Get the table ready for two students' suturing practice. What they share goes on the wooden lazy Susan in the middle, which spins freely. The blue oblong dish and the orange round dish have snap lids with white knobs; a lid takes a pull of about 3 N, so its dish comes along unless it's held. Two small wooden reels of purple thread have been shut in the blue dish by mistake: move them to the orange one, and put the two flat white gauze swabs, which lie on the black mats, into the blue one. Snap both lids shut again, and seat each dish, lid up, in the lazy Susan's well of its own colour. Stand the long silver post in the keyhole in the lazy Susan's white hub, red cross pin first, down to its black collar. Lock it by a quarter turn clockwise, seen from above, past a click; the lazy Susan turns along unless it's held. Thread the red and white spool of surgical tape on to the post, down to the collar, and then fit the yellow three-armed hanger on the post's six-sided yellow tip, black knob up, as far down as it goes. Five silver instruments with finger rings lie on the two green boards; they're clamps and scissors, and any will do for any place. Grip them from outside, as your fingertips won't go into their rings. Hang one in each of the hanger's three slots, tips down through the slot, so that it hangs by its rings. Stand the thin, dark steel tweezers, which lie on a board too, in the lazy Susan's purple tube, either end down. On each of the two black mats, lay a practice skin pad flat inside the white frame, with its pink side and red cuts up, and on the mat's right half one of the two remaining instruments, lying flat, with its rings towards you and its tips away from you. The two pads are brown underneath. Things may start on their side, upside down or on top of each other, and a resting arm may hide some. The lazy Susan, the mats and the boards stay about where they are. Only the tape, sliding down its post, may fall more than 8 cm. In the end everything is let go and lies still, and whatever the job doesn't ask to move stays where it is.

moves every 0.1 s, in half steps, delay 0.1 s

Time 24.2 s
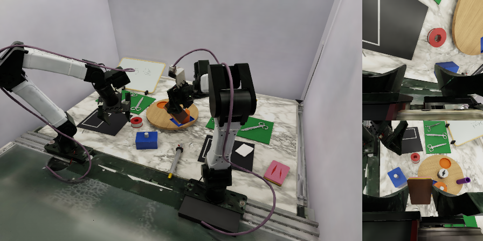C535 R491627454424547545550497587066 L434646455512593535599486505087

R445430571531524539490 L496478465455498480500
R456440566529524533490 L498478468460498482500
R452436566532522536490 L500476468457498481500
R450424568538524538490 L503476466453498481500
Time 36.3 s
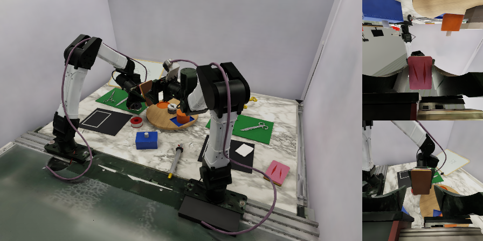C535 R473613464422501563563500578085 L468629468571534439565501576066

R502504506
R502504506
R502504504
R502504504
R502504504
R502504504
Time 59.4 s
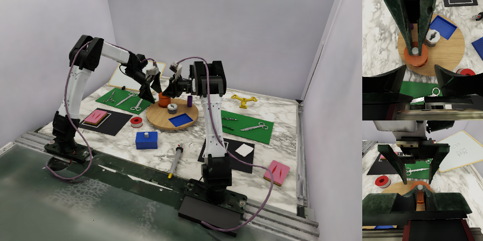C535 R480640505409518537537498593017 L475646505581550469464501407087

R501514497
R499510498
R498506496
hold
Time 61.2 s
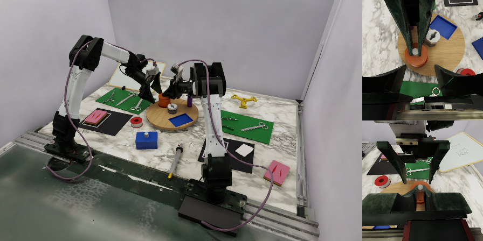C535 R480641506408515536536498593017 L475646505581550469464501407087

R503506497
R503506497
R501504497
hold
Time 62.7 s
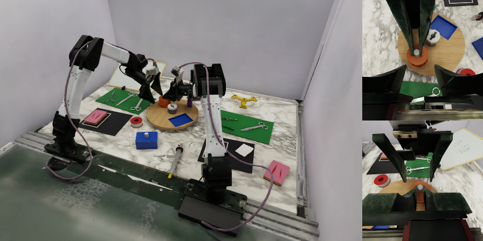C535 R480644505408515536537501593017 L475646505581550469464501407087

R496502502
R496502502
R496502502
R496502502
R496502502
R496502502
hold
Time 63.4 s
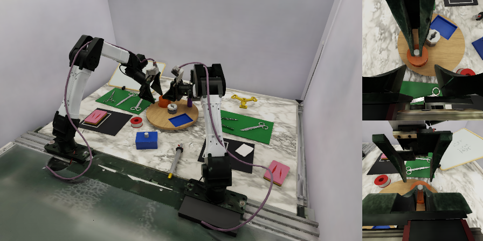C535 R480644505408515536537501593017 L475646505581550469464501407087

L514508507502498499500
L526514515502494499500
R501500502 L539522510502492499500
L546530500
L543532493
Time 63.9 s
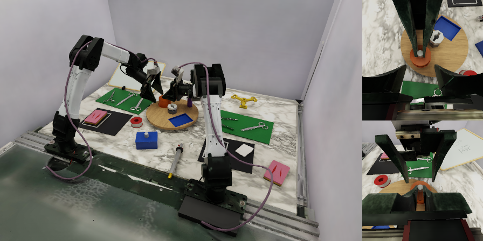C535 R480644505408515536537501593017 L476646506582550472466502406087

L539530490
L532530493498500501500
L525536492
L522536491
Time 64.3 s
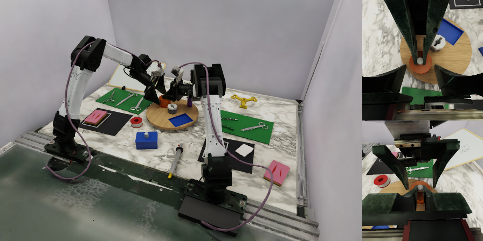C535 R480644505408514536537501593017 L481648505582550472467503406087

L519540488495502504500
L516542487493502505500
L513534490495502504500
L512524493
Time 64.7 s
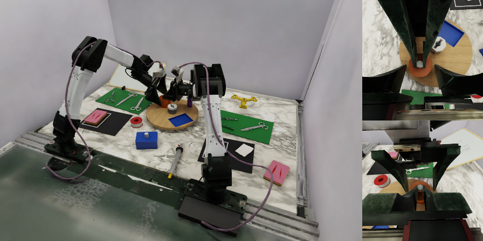C535 R480644505408515536537501593017 L483649504582550472466502406087

L509518496
L509518496
L509518496
L509518496
L509518496
L509518496
L508516499
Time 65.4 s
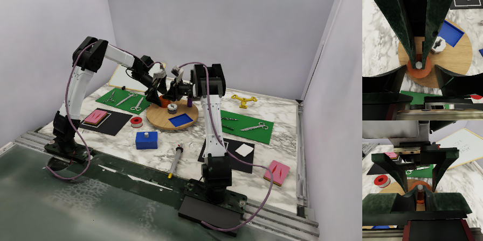C535 R480644505408515536537501593017 L483650503581551471466501406087

L506506504
L506496508
L504490509
L504490509
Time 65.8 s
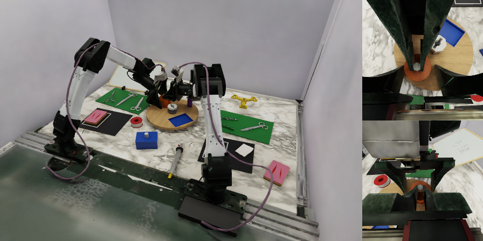C535 R480644505408515536537501593017 L483652503580551470466499406087

L503492507
L502496504
hold
hold
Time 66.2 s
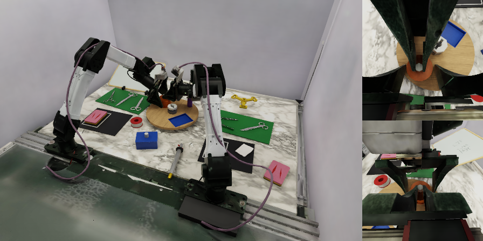C535 R480644505408515536537501593017 L484651503581551471466500406087

hold
hold
L497500499499500498460
L497500499499500498460
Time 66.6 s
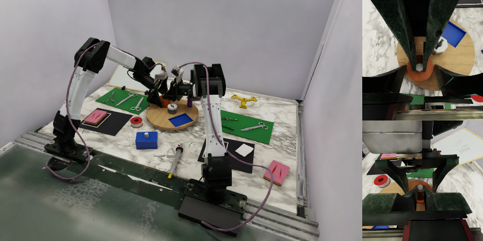C535 R480644505408515536537501593017 L484651504581551471466501406082

L497500499499500498460
L497500499499500498460
L497500499499500498460
L497500499499500498460
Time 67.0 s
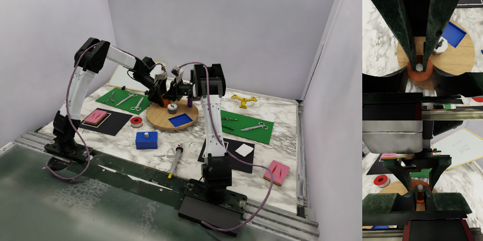C535 R480644505408515536537501593017 L484651504581551471466500406062

hold
hold
hold
L500500496
L500500496
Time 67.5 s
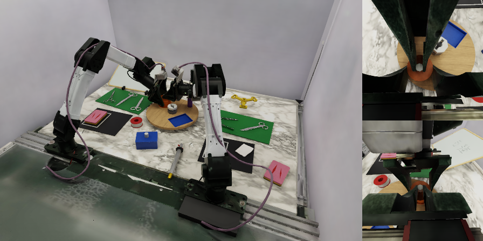C535 R480644505408515536537501593017 L484651504581550471466501406062

L498500496
hold
hold
hold
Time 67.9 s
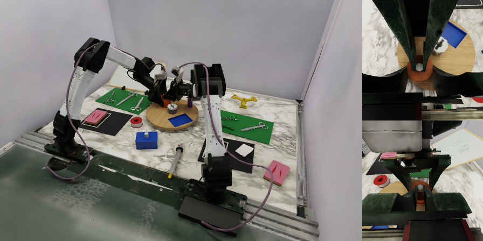C535 R480644505408515536537501593017 L484651504582550471466501406062

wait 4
R499498498498500501505 L498502496499500503505
hold
R499486498
R500478500
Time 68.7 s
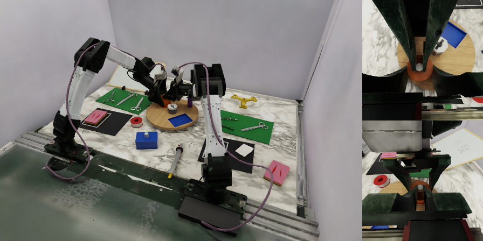C535 R480644505408515536537501593017 L484651504582550471466501406062

R500476500
R500470500
R500464500
R501460502502500499500
R499458503
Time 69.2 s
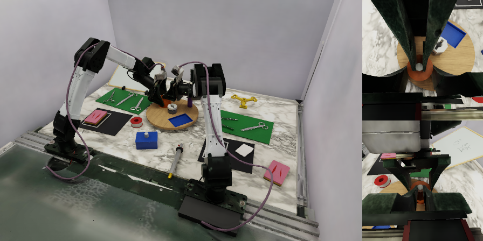C535 R480644505408516536537503593017 L484651503582550471466500406062

R499456503507498501500
R498462501507498501500
R498468501507498501500
R497468499507498501500
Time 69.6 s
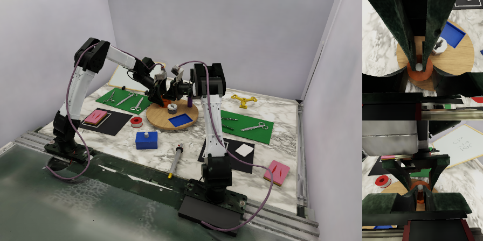C535 R480644505408517536538504593017 L484651503582549470466500406062

R498468501507498501500
R498468501507498501500
R498468501507498501500
R498468501507498501500
R498468501507498501500
R498470501507498501500
R498470501507498501500
R498470501509498501500
R498472501509498501500
R496472500510496502500
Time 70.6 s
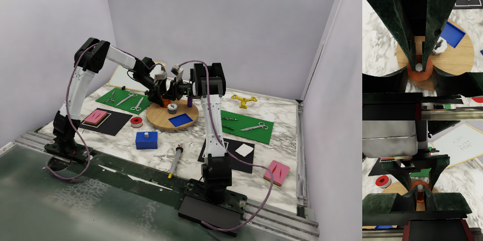C535 R480644505409517537538505592017 L484651503581550470466500406062

R496472500510496502500
R496474500510496502500
R497476499510496502500
R498486501507496501500
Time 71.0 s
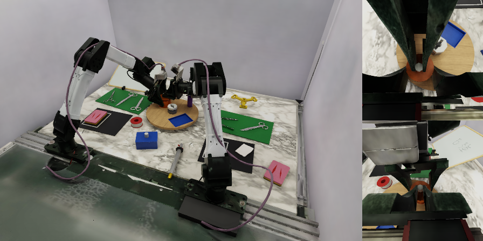C535 R480640505408516536537503593017 L484651503581551471466500406062

R501514502
R502542504493502499500
R504548505490504498500
R500500500500500500500 L500500500
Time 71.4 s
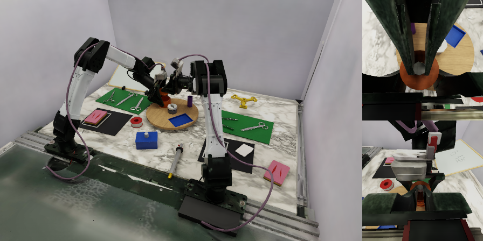C535 R479634505407512535535498594017 L484651503581551471466500406062

R500500500
R500496500
hold
R500496500500500500490 L502500499500500500526
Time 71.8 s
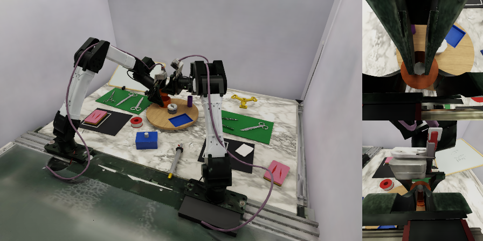C535 R479635505407513535535498594017 L484651503581551471466500406062

R500496500 L500500500500500500526
L502498499500500500521
hold
L503496497
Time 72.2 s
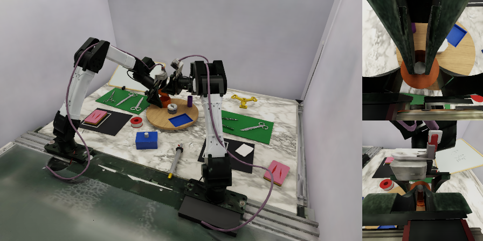C535 R479635505407513535535498594017 L484652504581552472467500406087

L501496497
L502496499
hold
L502496499
R502492499497500499490 L492490497499502498500
R506486498493500499490 L483484496497504497500
R513470501491504499490 L470476495495506498500
R524448505493506499490 L461466495497506497500
R539424516499510498490 L457454505498504496500
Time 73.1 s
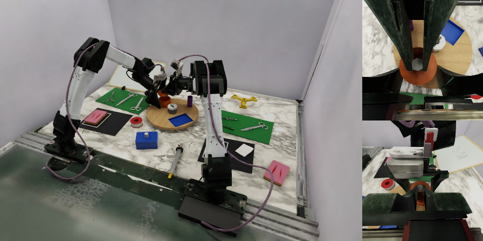C535 R479635504407514534535502594017 L481652502580552469465498406087

R556404526504514498490 L455442512500502496500
R563402532507516497490 L459434515501500497500
R574422536507518497490 L472420520506500493500
R579444539506520498490 L484408524511500489500
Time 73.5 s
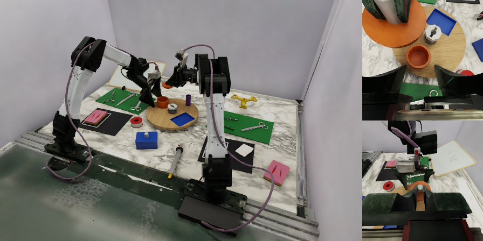C535 R486624508409514539539501592017 L474651504579553468467493406087

R584460541506522498490 L494400526514502488500
R565476531503518497490 L500414522512502488500
R568490534505518496490 L507426517512502488500
R571506535507520495490 L512440508511502489500
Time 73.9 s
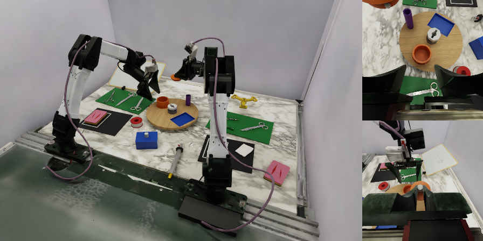C535 R497618513412513546546498589017 L472643507580553470467496406087

R585518543509522496490 L516442506511504489500
R574524538507520495490 L516444506511504489500
R574546536505520496490 L515456505509502490500
R568568532503518497490 L512470502507502491500
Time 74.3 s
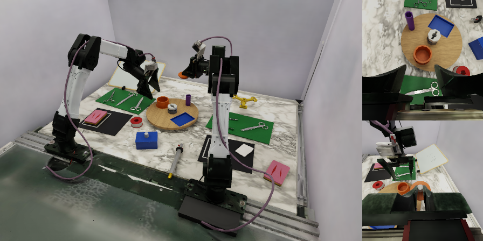C535 R506616516416512552552496585017 L472642508580553471467498406087

R569586530501518497490 L512482497503502492500
R563586526498516496490 L511486495503502492500
R562598520497516497490 L509484496503502492500
R558606515495516498490 L508482494502502495500
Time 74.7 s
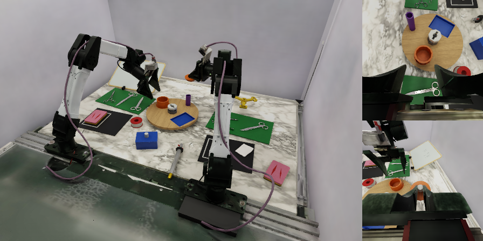C535 R514622519419511557557494582017 L472642508580553471467498406087

R556616516495516498490 L507476497504502494500
R548608512495514498490 L507476497504502494500
R545612509493512499490 L509476496504502494500
R544610506493512499490 L507476497504502494500
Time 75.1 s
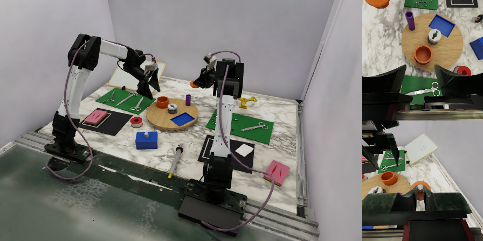C535 R521633520422512561561496579017 L472642508580553471467498406087

R538606504495512498490 L507476497504502494500
R533606501493510499490 L507476497504502494500
R528600499493510499490 L507478497502502495500
R522582500495508498490 L507484497
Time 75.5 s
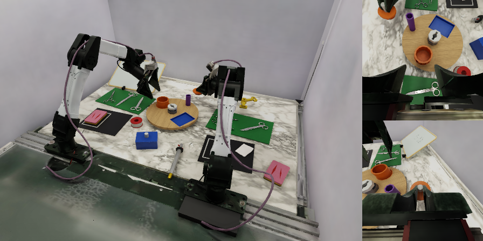C535 R525643521423514563563498578017 L472641508580552472467500406087

R517572499497508497490 L506494498
R515566500497506497490 L506500498
R515566500497506497490 L504502498
R514568498497506497490
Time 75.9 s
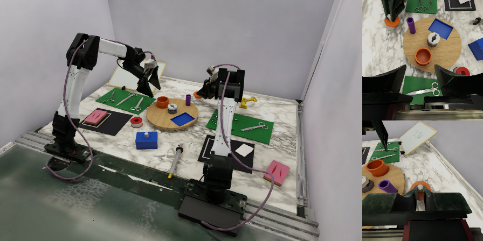C535 R525648521424514563563498577017 L473639507581551471467500406087

R514560498497506497490
R515552500498506496490
R515548500498506496490
R515550500498506496490
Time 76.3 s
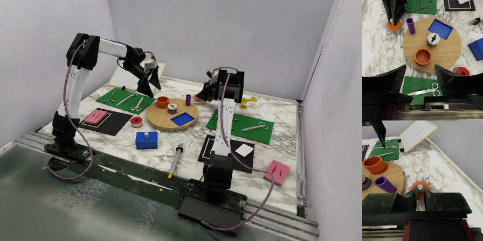C535 R525651521423514563563499577017 L473639507581551471466500406087

R515550500498506496490
R513542499499506498490
R508534499499504498490
R509532501
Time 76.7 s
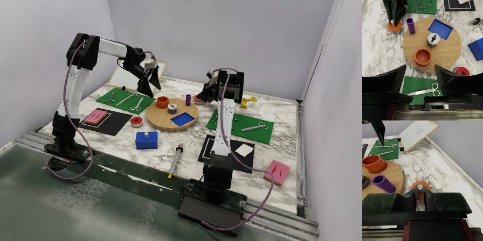C535 R525653521423514563563499577017 L473639507581551471466500406087

R508534499
R508534499497504497514
R510534498497504497513
R510534498497504499512 L498504501
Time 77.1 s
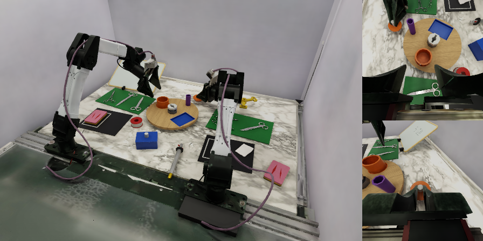C535 R525652521423514563563499577023 L473639507581551471466501406087

R508534499497504499500 L498504501
R508534499496504500500 L500504500
R507532497496504500500 L500504500
R508522499 L500506500
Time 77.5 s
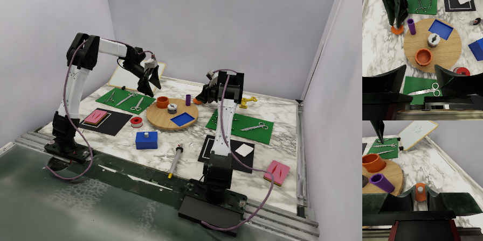C535 R525655521424514563564499577029 L473638508581551472466501406087

R506508500 L500506500
L500506500
L500506500
L500504500
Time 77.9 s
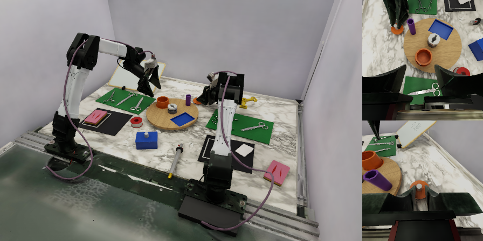C535 R527657521425515564565500576029 L473639508581551471466501406087

hold
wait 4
R500496496
R501496493500498500500
R508490484499496498500
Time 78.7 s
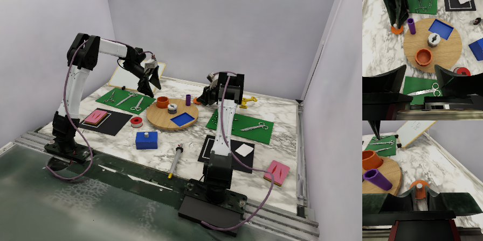C535 R526657520425515564565500576029 L473639508581551471466501406087

R516482476
R524470458
R531460444493498499500
R527440424491498499500
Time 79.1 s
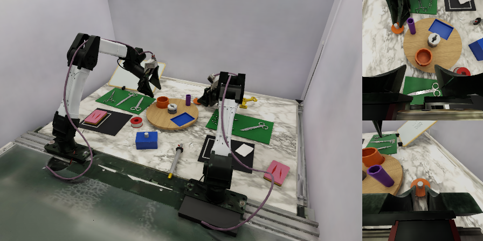C535 R528657517425516564565499576029 L473639508581551471466501406087

R518420412490498498500
R497396393492496497537
R485378385494494496537
R476386391495494493527
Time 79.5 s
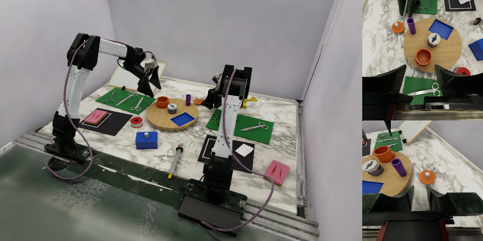C535 R532651503427522565567504574052 L473639508581551471466501406087

R476406402493496494500
R477432408490498496500
R483464429487498499500
R480470430486500497500
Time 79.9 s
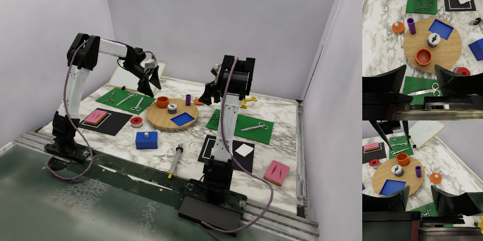C535 R529637489427525563566502575066 L473639508581551471466501406087

R477466429486500497500
R466458414485500495500
R468454429490498496500
R468452429491498493500
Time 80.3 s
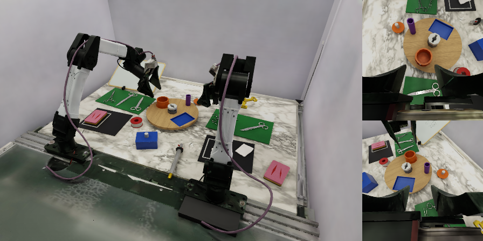C535 R526633479428530563567505574066 L473639508581551471466501406087

R468462422487500495500
R460470408482500494500
R463472422485498495500
R461470423486500493500
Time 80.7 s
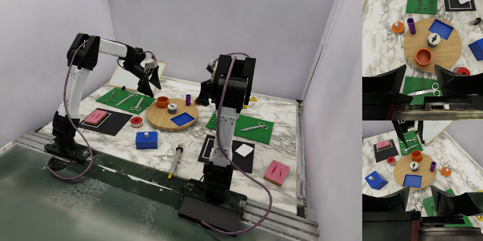C535 R523626469430535563568504573066 L473639508581551471466501406087

R460476419484502494500
R454480406479502491500
R463482427482502494500
R464482428484504494500
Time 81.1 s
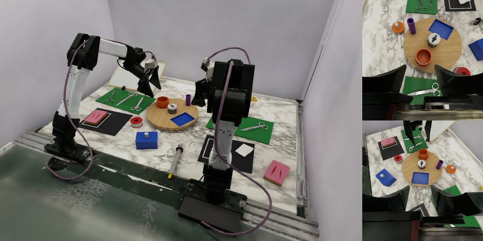C535 R518621459433540562569503573066 L473639508581551471466501406087

R461494423480508493500
R456498414477510492500
R444488413481510491500
R442488418483512490500
